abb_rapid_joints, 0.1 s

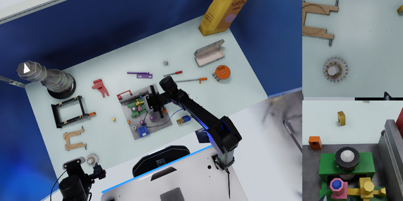R joints 17 120 75 -15 -55 -55, 397 -43 57, 5 86 -51, 100 -7 0, 21. L joints -9 56 61 -66 -4 -9, 230 272 194, 47 -1 -88, -2 -100 0, 79. Camera 284 -35 968, 14 -6 -99, -37 -93 0
T_ROB_R: MoveAbsJ [16.5,119.9,74.6,-14.6,-54.6,-54.9], vmax, fine, tool0;
T_ROB_R: g_MoveTo 21.4;
T_ROB_L: MoveAbsJ [-9.4,56.1,60.7,-65.6,-4.3,-8.8], vmax, fine, tool0;
T_ROB_L: g_MoveTo 78.6;

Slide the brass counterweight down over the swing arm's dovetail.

T_ROB_R: MoveAbsJ [15.1,118.9,75.1,-18.1,-55.4,-58.0], vmax, fine, tool0;
T_ROB_R: g_MoveTo 20.9;
T_ROB_L: g_MoveTo 78.7;
